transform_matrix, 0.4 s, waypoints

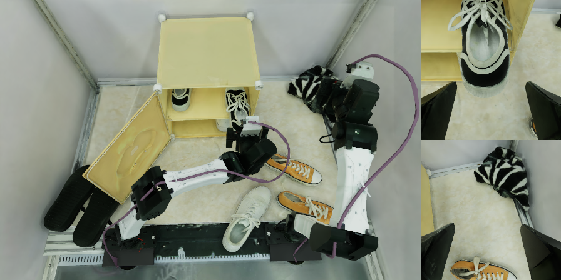R 359 -398 374, 90 -24 -37, -26 -96 -1, 85. L 334 -134 216, 98 -2 -20, -1 -100 4, 85. Camera -113 4 996, 47 -1 -88, -3 -100 0
right matrix: 0.351 -0.264 0.898 0.359 -0.104 -0.964 -0.243 -0.398 0.931 -0.009 -0.366 0.374; gripper: 0.085
left matrix: 0.204 -0.015 0.979 0.334 0.037 -0.999 -0.023 -0.134 0.978 0.041 -0.203 0.216; gripper: 0.085

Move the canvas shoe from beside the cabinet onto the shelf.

right matrix: 0.352 -0.265 0.898 0.359 -0.105 -0.964 -0.243 -0.398 0.930 -0.009 -0.367 0.374; gripper: 0.086
left matrix: 0.249 -0.007 0.969 0.321 -0.023 -1.000 -0.001 -0.124 0.968 -0.022 -0.249 0.190; gripper: 0.035
